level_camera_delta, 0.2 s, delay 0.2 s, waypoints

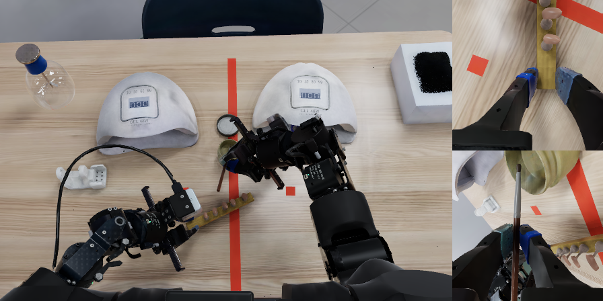R -22 787 329, -75 65 11, 51 68 -52, 5. L -86 838 223, 57 78 27, 44 -1 -90, 18. Camera 867, -2 91 41, 100 3 0

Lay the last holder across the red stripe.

R501501500500500501495 L506503494500525501482
